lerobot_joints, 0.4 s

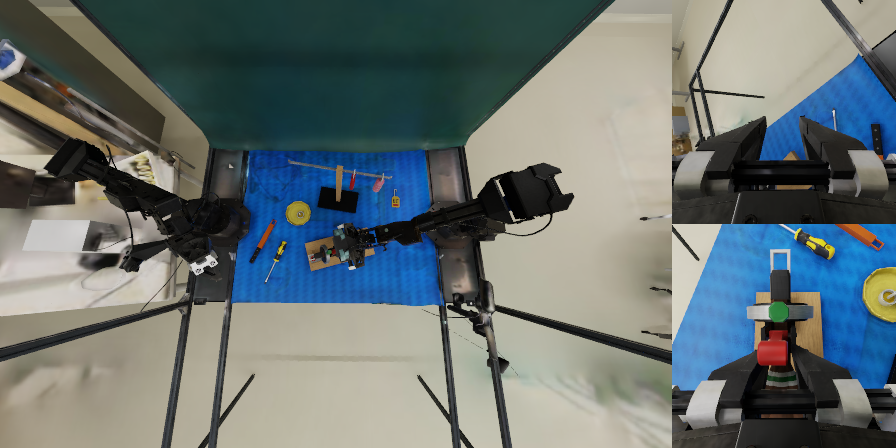R joints 14 10 27 8 11 -9, -118 5 111, -17 64 -74, 96 27 1, 19. L joints -24 -53 49 139 -63 -64, -193 330 277, -74 -22 -64, 38 65 -66, 31. Camera -158 7 802, 20 0 -98, 1 -100 0
{"right_j1.pos": 14.1, "right_j2.pos": 9.6, "right_j3.pos": 27.5, "right_j4.pos": 7.7, "right_j5.pos": 11.0, "right_j6.pos": -9.2, "right_grip.pos": 31, "left_j1.pos": -24.4, "left_j2.pos": -53.0, "left_j3.pos": 48.6, "left_j4.pos": 138.9, "left_j5.pos": -63.1, "left_j6.pos": -63.7, "left_grip.pos": 49}

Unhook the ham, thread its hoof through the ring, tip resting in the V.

{"right_j1.pos": 14.2, "right_j2.pos": 10.0, "right_j3.pos": 27.6, "right_j4.pos": 8.1, "right_j5.pos": 10.1, "right_j6.pos": -9.7, "right_grip.pos": 10, "left_j1.pos": -24.4, "left_j2.pos": -53.0, "left_j3.pos": 48.6, "left_j4.pos": 138.9, "left_j5.pos": -63.1, "left_j6.pos": -63.7, "left_grip.pos": 51}
